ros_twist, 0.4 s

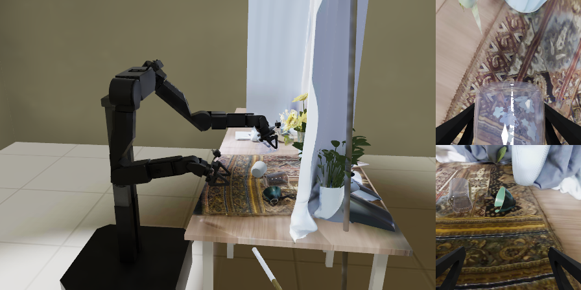R 447 -227 104, 93 0 -38, 2 -100 3, 99. L 660 281 77, 46 2 -89, 47 -86 22, 71. Camera 558 -1765 825, -9 93 -34, 100 10 0

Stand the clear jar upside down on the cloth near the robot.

right_twist: {linear: {x: 0.000, y: 0.000, z: 0.000}, angular: {x: 0.00, y: 0.00, z: 0.00}}
right_gripper: {position: 0.099}
left_twist: {linear: {x: -0.097, y: -0.030, z: 0.051}, angular: {x: 0.27, y: -0.54, z: -0.03}}
left_gripper: {position: 0.055}
